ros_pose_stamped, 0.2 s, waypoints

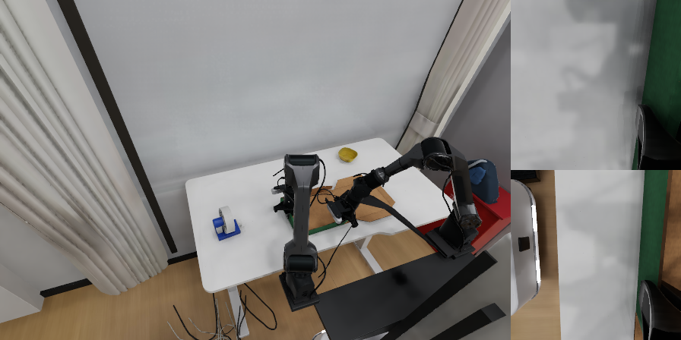R 206 16 40, 5 15 -99, 100 5 6, 3. L 305 202 28, -2 0 -100, 5 -100 0, 8. Camera -323 530 961, 70 -20 -69, -28 -96 -1
right_pose: {position: {x: 0.2063, y: 0.0155, z: 0.0402}, orientation: {x: -0.686, y: -0.723, z: -0.075, w: 0.033}}
right_gripper: {position: 0.0025}
left_pose: {position: {x: 0.3047, y: 0.2025, z: 0.0284}, orientation: {x: -1.000, y: -0.024, z: 0.009, w: 0.002}}
left_gripper: {position: 0.0081}

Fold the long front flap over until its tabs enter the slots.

right_pose: {position: {x: 0.2039, y: 0.0112, z: 0.0378}, orientation: {x: -0.691, y: -0.720, z: -0.059, w: 0.029}}
right_gripper: {position: 0.0148}
left_pose: {position: {x: 0.3048, y: 0.2023, z: 0.0247}, orientation: {x: -1.000, y: -0.028, z: 0.008, w: -0.003}}
left_gripper: {position: 0.0000}
